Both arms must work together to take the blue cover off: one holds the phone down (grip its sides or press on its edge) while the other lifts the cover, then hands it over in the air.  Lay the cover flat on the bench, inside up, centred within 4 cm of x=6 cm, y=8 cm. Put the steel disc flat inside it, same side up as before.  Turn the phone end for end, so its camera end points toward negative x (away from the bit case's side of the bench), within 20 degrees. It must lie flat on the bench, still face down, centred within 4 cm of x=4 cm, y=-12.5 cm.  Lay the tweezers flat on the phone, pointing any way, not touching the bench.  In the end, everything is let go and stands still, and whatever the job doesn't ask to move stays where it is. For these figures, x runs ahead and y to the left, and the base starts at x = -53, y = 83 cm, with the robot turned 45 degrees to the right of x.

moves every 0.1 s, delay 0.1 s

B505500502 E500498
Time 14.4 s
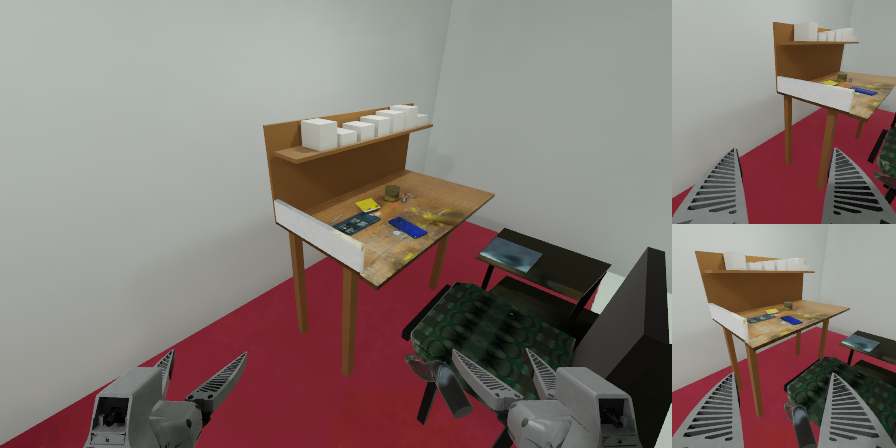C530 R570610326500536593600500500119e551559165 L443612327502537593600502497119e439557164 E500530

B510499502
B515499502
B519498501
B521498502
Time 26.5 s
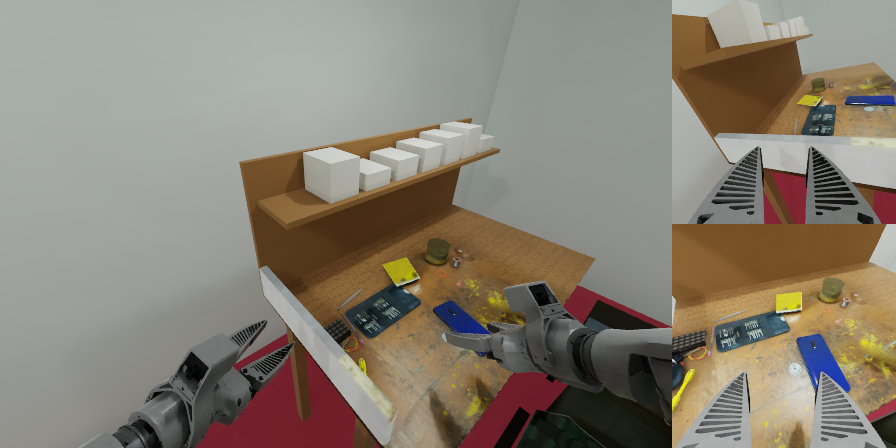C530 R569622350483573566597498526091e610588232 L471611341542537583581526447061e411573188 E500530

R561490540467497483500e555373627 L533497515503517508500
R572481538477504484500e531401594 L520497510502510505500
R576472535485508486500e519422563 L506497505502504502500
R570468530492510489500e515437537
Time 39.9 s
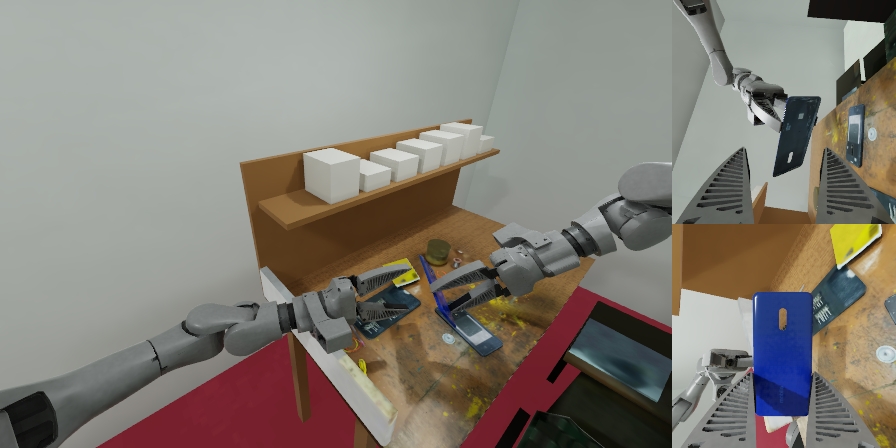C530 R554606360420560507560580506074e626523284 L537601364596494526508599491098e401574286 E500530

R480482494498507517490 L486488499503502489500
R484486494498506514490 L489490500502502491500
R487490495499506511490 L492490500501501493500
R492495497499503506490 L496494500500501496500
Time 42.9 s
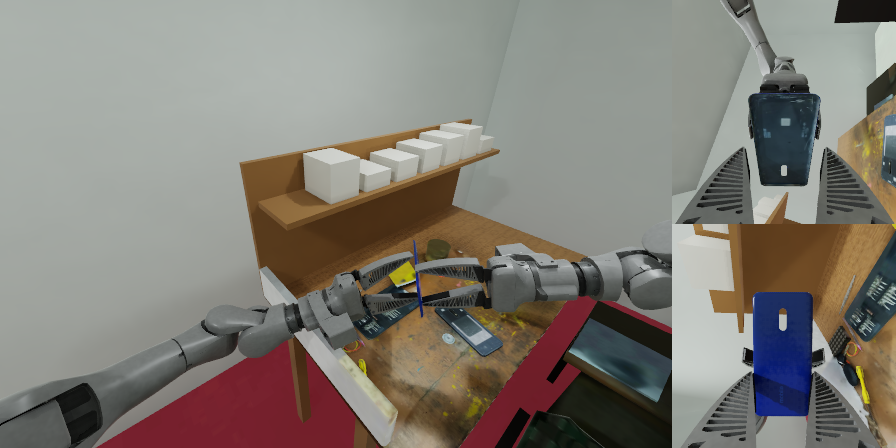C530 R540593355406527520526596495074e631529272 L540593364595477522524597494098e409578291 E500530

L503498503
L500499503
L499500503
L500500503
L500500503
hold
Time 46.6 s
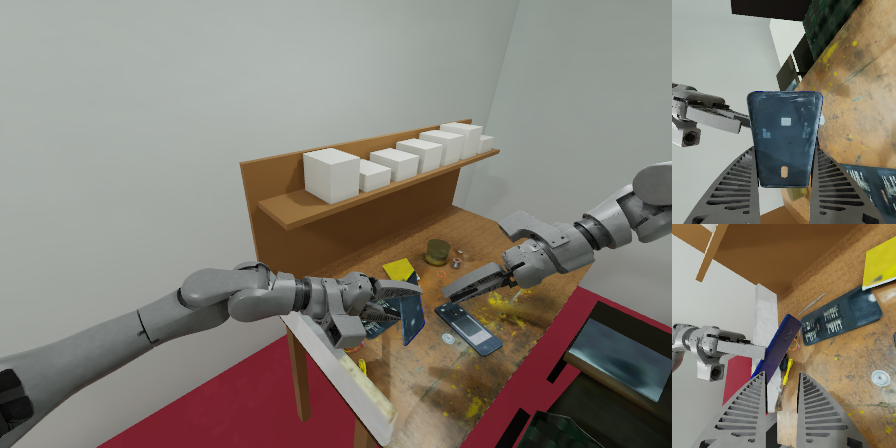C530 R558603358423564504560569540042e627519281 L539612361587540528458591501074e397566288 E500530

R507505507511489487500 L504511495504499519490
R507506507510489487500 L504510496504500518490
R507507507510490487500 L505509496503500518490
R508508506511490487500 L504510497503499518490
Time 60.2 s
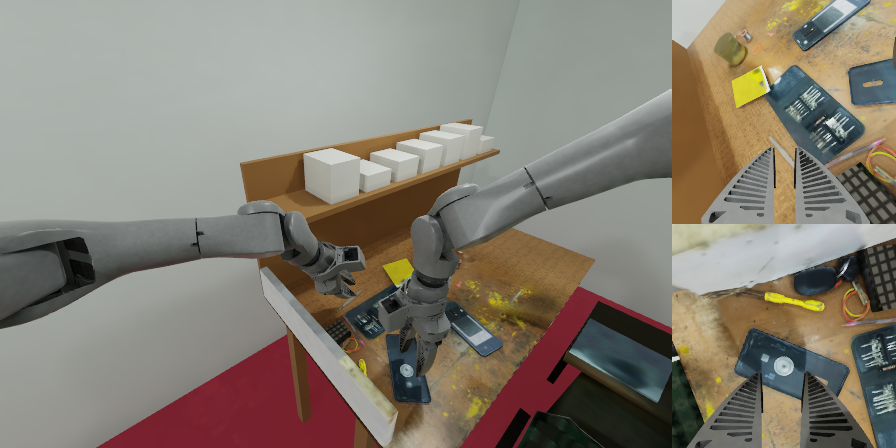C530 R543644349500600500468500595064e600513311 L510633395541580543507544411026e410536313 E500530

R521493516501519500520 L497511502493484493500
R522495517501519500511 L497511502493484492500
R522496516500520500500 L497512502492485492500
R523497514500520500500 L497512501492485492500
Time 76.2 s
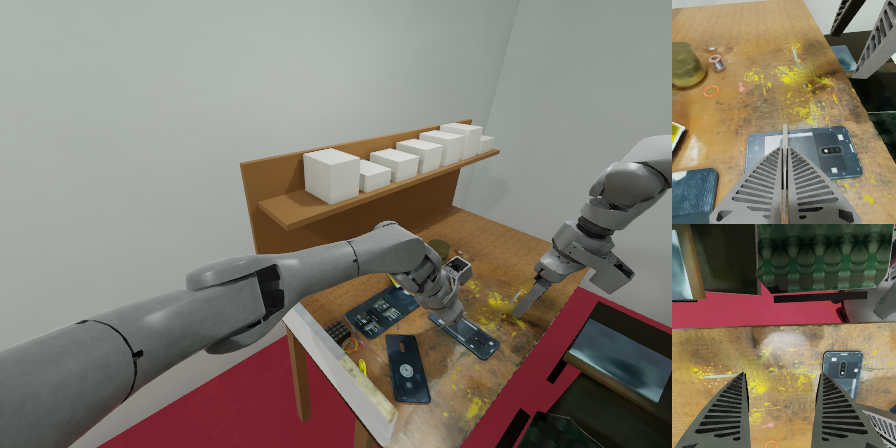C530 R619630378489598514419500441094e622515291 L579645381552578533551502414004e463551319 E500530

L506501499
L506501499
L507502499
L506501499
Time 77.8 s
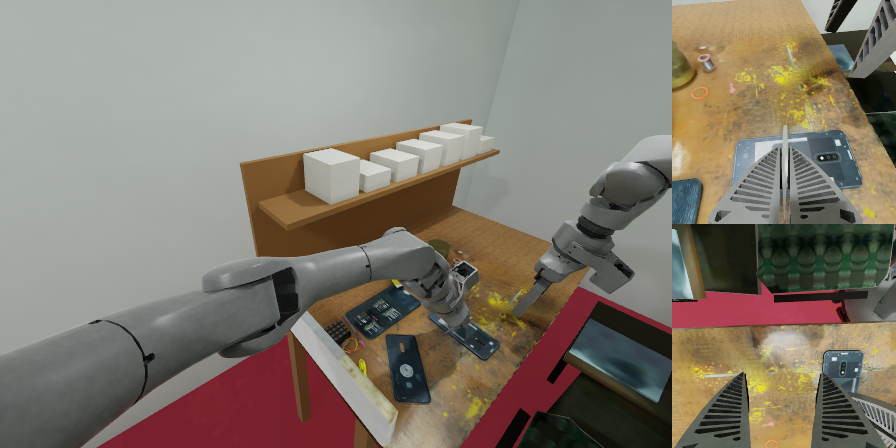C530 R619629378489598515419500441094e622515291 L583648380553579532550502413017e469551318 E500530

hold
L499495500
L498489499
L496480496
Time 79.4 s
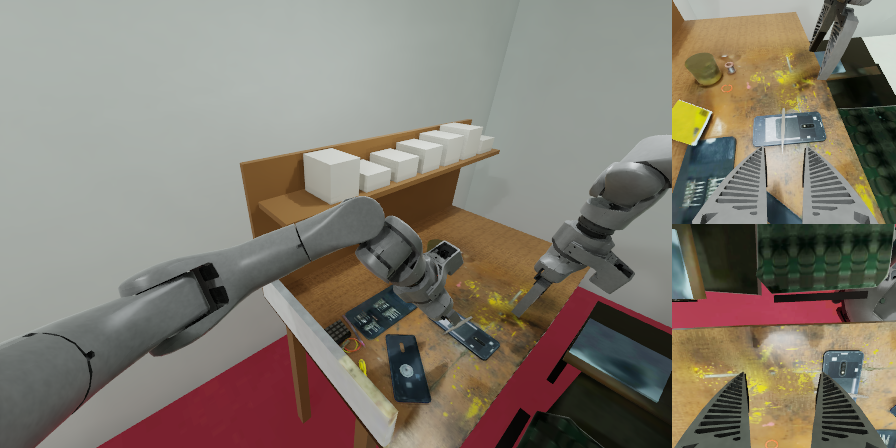C530 R619629378489598515419500441094e622515291 L562624366553578533551502414050e441554319 E500530

L498502497
L500502497
L500502497
L499501498
L500501498
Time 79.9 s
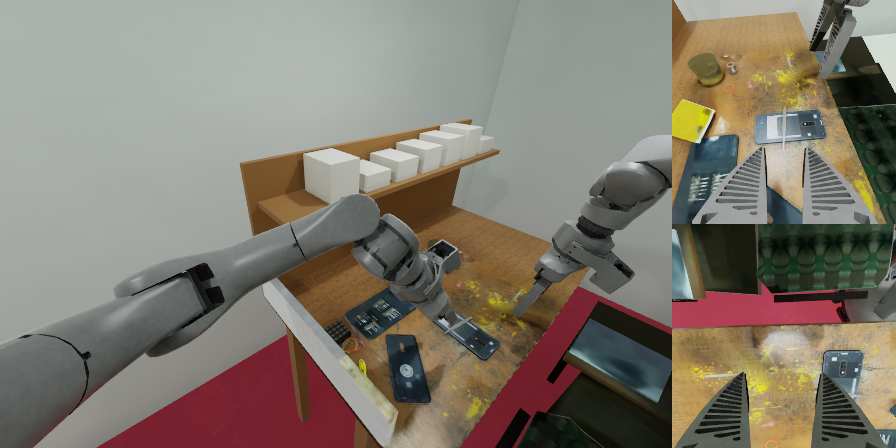C530 R619629378489598515419500441094e622515291 L561624366552578533551502414050e440554319 E500530

hold
hold
hold
hold
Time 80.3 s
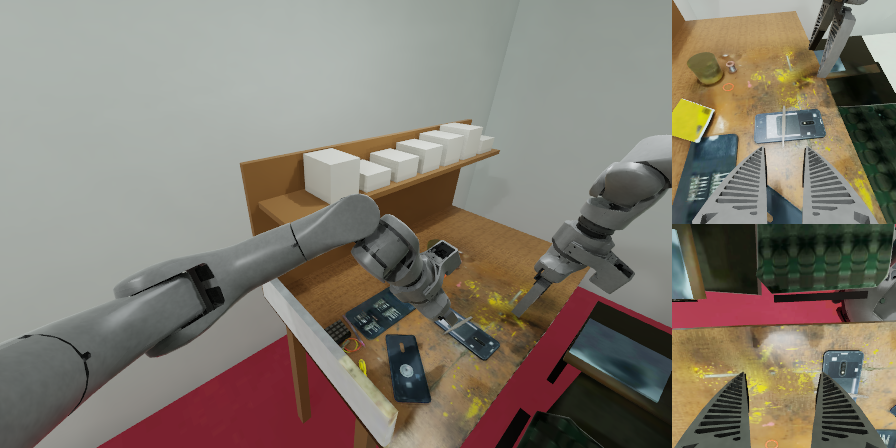C530 R619629378489598515419500441094e622515291 L561624366552579533551502414050e440555319 E500530

hold
hold
hold
hold
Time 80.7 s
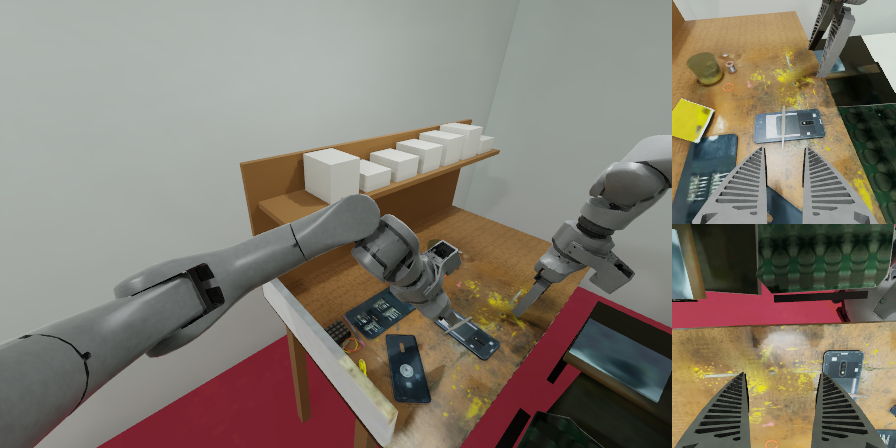C530 R619629378489598515419500441094e622515291 L561624365552579533551502414050e440555319 E500530

hold
hold
hold
hold
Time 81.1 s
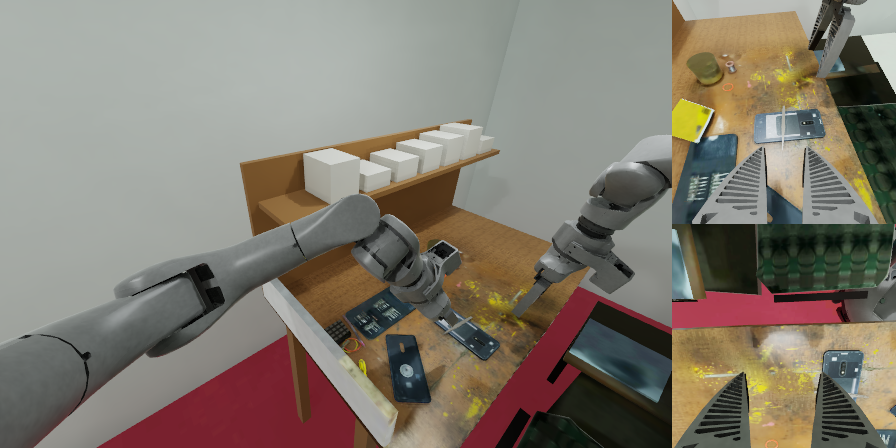C530 R619629378489598515419500441094e622515291 L561624365552579533551502414050e440555319 E500530

done
